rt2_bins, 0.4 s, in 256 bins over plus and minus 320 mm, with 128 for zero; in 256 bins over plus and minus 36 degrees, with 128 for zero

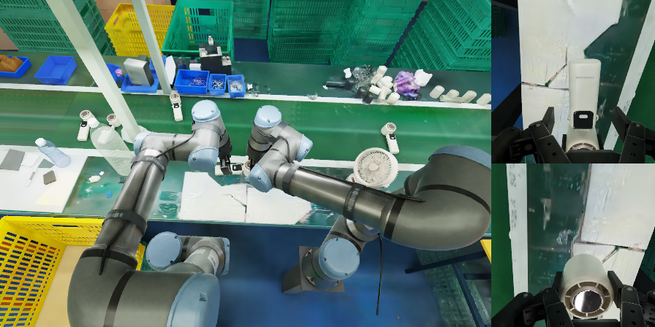R 341 9 175, -2 12 -99, -99 -14 0, 54. L 327 96 214, 2 -18 -98, 99 13 0, 70. Camera -156 34 1023, 52 0 -85, 4 -100 3

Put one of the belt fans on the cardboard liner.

0 128 128 128 128 128 128 214 129 127 120 124 127 126 66
